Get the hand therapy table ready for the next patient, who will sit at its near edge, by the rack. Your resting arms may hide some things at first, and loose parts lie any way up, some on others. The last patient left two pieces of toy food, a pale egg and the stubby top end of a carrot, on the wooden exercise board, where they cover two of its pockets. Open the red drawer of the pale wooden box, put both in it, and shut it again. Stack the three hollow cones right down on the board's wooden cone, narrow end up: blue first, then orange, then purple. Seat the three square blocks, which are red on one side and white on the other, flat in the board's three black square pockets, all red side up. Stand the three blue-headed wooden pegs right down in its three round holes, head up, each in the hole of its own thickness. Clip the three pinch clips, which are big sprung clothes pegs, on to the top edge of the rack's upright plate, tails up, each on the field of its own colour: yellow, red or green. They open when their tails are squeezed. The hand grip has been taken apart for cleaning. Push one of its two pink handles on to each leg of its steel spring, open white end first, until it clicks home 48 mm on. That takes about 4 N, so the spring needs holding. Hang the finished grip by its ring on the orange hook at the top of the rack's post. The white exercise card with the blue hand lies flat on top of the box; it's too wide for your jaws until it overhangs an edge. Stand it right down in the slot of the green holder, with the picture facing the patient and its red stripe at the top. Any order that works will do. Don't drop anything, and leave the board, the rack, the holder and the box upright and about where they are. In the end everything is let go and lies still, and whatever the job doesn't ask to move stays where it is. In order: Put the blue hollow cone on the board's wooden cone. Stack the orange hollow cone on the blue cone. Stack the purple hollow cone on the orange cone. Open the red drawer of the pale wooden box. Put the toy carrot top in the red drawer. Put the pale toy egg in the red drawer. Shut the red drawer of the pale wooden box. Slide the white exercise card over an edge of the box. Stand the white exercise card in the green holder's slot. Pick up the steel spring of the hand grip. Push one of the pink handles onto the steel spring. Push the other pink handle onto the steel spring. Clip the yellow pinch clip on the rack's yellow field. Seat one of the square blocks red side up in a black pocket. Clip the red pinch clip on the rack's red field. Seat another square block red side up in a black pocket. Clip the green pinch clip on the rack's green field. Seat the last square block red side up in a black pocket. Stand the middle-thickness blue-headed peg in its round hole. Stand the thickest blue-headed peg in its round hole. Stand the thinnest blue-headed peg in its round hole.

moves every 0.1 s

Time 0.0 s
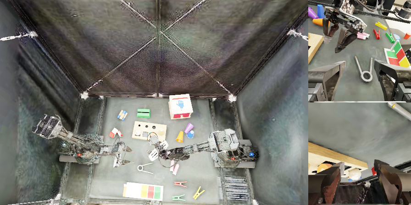C563 R487794313447577536429482432054 L464777294590541485507520598053

R500488500 L500488500
R500475500 L500476499
R498464499 L502464498
R495456499499500503500 L504459497497500498500
R504457496498495500500 L498465498495503502500
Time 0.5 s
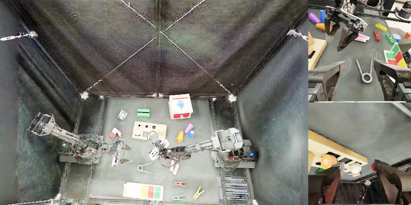C563 R489787312449578536429485431054 L462769295589543485508518598053

R513459494496491498500 L493471498494507505500
R524466492495490497500 L488481502496506507500
R532474492495492497500 L484488504499505507500
R537480492495493497500 L481492503502506508500
R526486494496496498500 L489493502504504505500
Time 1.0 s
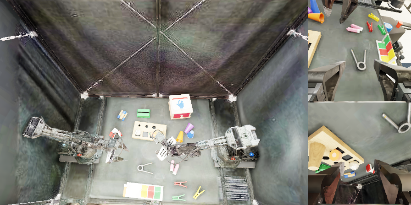C563 R501776309450583524438486422054 L455766296580554475514522596053

R526488494497496499500 L488495503504503505500
R531489493498495498500 L485496504505503507500
R537488491498493498500 L482497505506504509500
R526491492498495498500 L489495504504503506500
R527493490498495498500 L491496504504502506500
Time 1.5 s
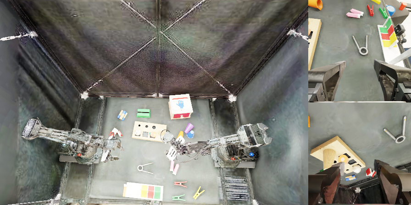C563 R514772307452586518443486419054 L447768297571566476518517597053

R532493488497494498500 L491497503505502508500
R538492487497493497500 L489498503506502509500
R526494490498495498500 L494496502504502506500
R526496489498495498500 L496496500504503506500
R532496488498494497500 L496496501504502508500
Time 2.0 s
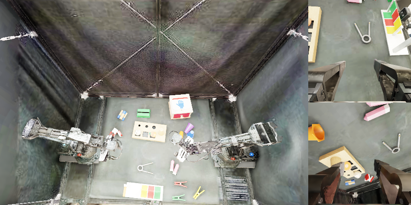C563 R528770303455588513448485416054 L441771299560577479519511598053

R538496487498492497500 L495498501506503510500
R527498490498494498500 L498496499504502506500
R526499490498494497500 L500497499504502507500
R531500489497493496500 L501497499504502508500
R532500489497493496500 L501497500505502508500
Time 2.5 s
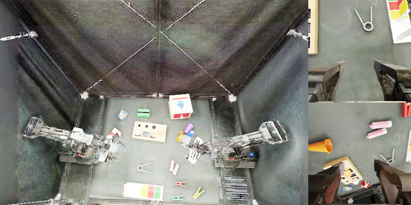C563 R543768299458590506455484412054 L438773300547587484522506597053

R527500490498494497500 L501497499504502506500
R521504491498493496500 L502496499504501505500
R517508492498492496500 L503496498503501505500
R513508494498494496500 L504495498503501504500
R510507496498495497500 L504496498502500503500
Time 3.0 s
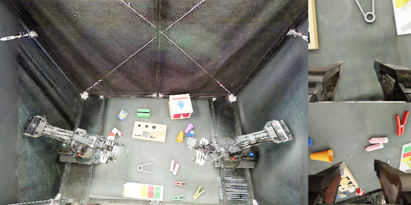C563 R552770296461592499463484408054 L437775300537592489524502597053

R508506497498496497500 L504495498502500502500
R507506498498497497500 L505495498501500502500
R506506498499497497500 L505495498501500502500
R506506498499497497500 L505494498501500501500
R506505498499497497500 L504494498501500501500
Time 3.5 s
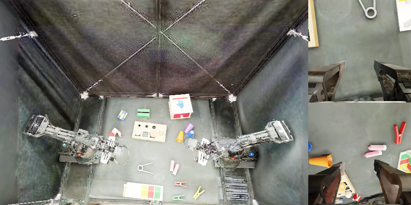C563 R555772295465593496468483407054 L437775300532594492525500597053

R503503499 L504494498
R501503499 L505493498
R499502500 L505493498
R499502500 L505493498
R499502500 L506493498
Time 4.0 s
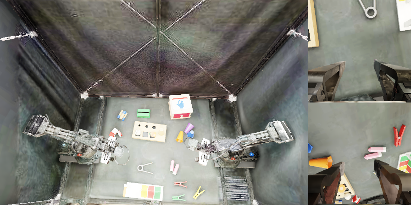C563 R556772295466594495468483407054 L437775300532594492525500597053

R499502499 L504495498
R498501500 L502497498
R499501500
hold
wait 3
R499492509501503500492
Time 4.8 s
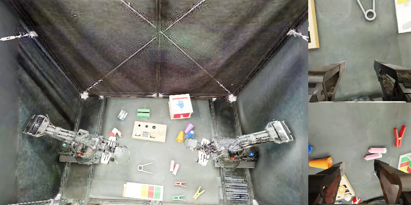C563 R556773296467594495468484407052 L438774300533594492525500597053

R498484517503505500492
R498486530504506500495
R498492538505506500500
R498497538504506500500
R499501538503505500500
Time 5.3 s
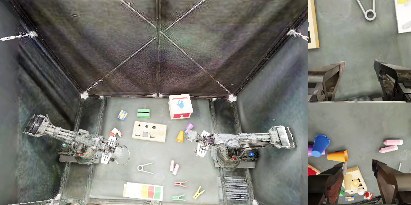C563 R556770309468595503460490409046 L438774299533594492525500597053

R498504538503505500500
R498506540502505500500
R499509540502505500500
R499511539503506500500
R499512538503506500500
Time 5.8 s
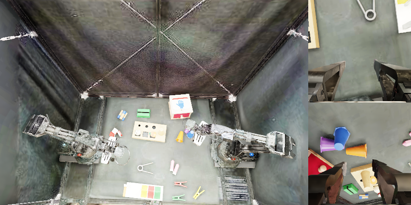C563 R556774327469595510454494411046 L438774300533594492525500597053

R502517533503505499500
R503520526503506499500
R504521519503505499500
R504518515503504500500
R504514511502503499500
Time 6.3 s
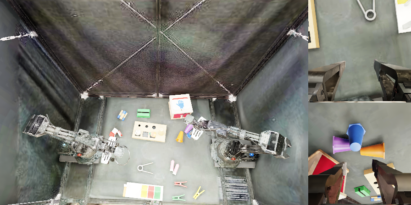C563 R556781338471594516448499415046 L438774300533594492525500597053

R504512505
R504512500
R505511499
R504510499
R504508498
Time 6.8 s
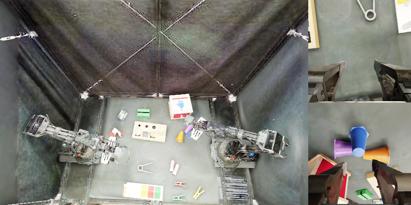C563 R557786339472594517447500415046 L438774300533594492525500597053

R504508498
R504509498
R503506498
R503503498
R503502499
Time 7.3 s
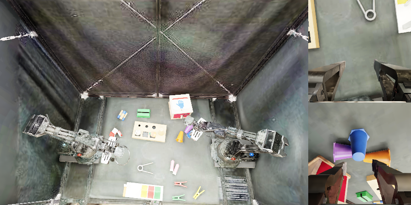C563 R558788338472594517447500415046 L438774300533594492525500597053

R502502499
R502502499
R503501499
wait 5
R500503500
R501507500499501499500
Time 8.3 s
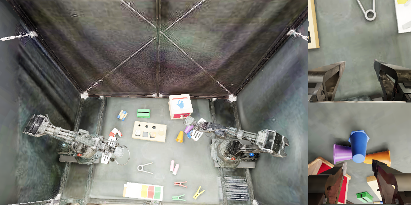C563 R558789338472594517447500415046 L438774299533594492525500597053

R500507500
R500507500499500499500
R500508500499500498500
R499506501
R499507500499500498500
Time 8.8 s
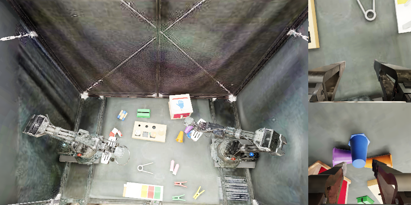C563 R559792338474595516446500416046 L438774299533594492525500597053

R500508500
R499506500
R499507500499501499500
R499508500
R500507500499500498500
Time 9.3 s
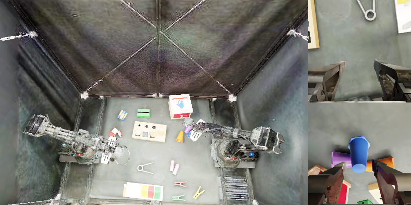C563 R559794338476596515446499416046 L438774299533594492525500597053

R500507500
R500508500499500498500
R499506500
R499503500
R498501500
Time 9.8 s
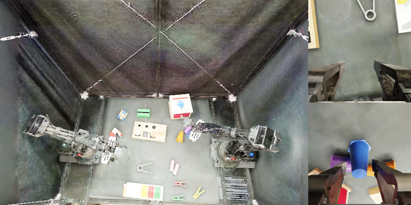C563 R559797338478597514445500416046 L438774299533594492525500597053

hold
hold
hold
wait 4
R500500500500500500460
R499500500500500500460
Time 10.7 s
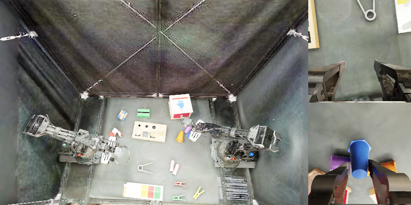C563 R559797338478597514445500416032 L438774299533594492525500597053

R499499500500500500468
R499499500500500500469
R500500500500500500469
R499499500500500500469
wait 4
R501496498
R504492495
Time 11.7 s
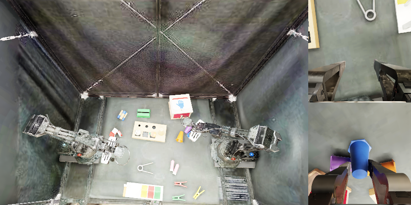C563 R559796338479597514445500417031 L438774299533594492525500597053

R505481494
R506471494
R493464497501492500490
R480462500501486500490
R465465502500484501490
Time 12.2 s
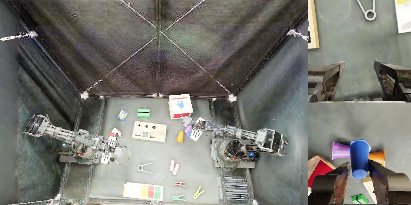C563 R556783336477597513454501411031 L438774299533594492525500597053

R457468503500485501490
R457475504499488500490
R458478503500489500490
R465482503500491500490
R465483503500492501490
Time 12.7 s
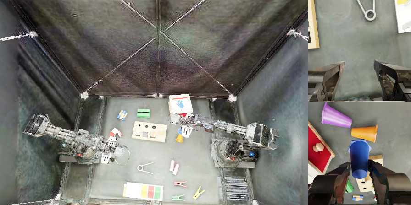C563 R538773338476597508469500405031 L438774299533594492525500597053

R463483503500492501490
R466485503500492501490
R465484503500491501490
R463484503500491501490
R465484502500492501490
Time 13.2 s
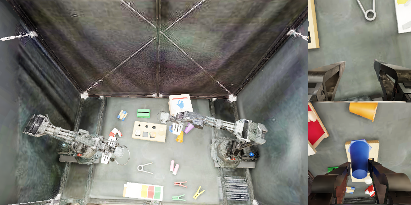C563 R522767340475597505481500402031 L438774299533594492525500597053

R464486502500491501490
R463487503500490501490
R465487503500490501490
R477490501500493502490
R483497500500491502490
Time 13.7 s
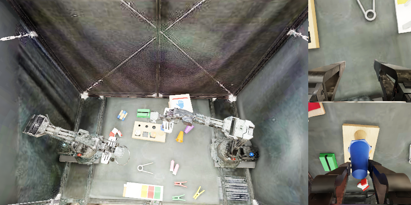C563 R509764341475597502494500400031 L438774299533594492525500597053

R483501499500488502490
R484503500500488501490
R491504499500492501490
R497503499500497502490
R500503499
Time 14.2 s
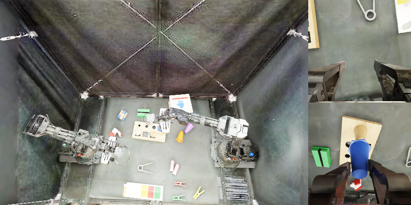C563 R504768342475597499505500400031 L438774299533594492525500597053

R503505498
R504505498
R504504498
R503504498
R503502498
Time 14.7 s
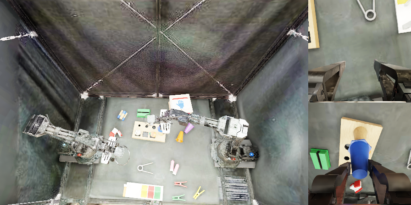C563 R505771341474597499505500400031 L438774299533594492525500597053

R503499498
R502497498
R502497498
R502497499
R501496498
